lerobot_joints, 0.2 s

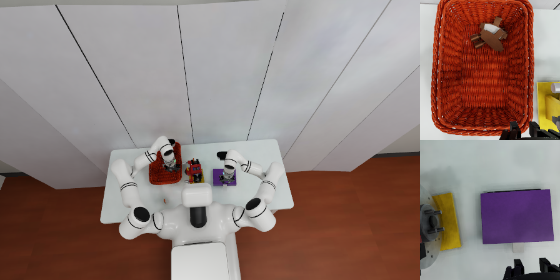R joints 48 90 -122 -107 62 102 73, 271 -163 133, 4 0 -100, -5 -100 0, 29. L joints -64 -85 121 87 -72 -100 -66, 342 148 181, 5 2 -100, 6 -100 -2, 20. Camera -178 -34 1420, 50 -3 -87, -7 -100 0
{"right_j1.pos": 47.7, "right_j2.pos": 90.0, "right_j3.pos": -121.8, "right_j4.pos": -107.4, "right_j5.pos": 61.9, "right_j6.pos": 101.9, "right_j7.pos": 72.7, "right_grip.pos": 46, "left_j1.pos": -63.8, "left_j2.pos": -85.0, "left_j3.pos": 120.5, "left_j4.pos": 86.9, "left_j5.pos": -72.0, "left_j6.pos": -99.6, "left_j7.pos": -65.5, "left_grip.pos": 32}

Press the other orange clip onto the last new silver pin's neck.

{"right_j1.pos": 47.7, "right_j2.pos": 90.0, "right_j3.pos": -121.8, "right_j4.pos": -107.4, "right_j5.pos": 61.9, "right_j6.pos": 101.9, "right_j7.pos": 72.7, "right_grip.pos": 48, "left_j1.pos": -51.5, "left_j2.pos": -82.5, "left_j3.pos": 123.1, "left_j4.pos": 101.1, "left_j5.pos": -69.1, "left_j6.pos": -97.5, "left_j7.pos": -70.0, "left_grip.pos": 33}
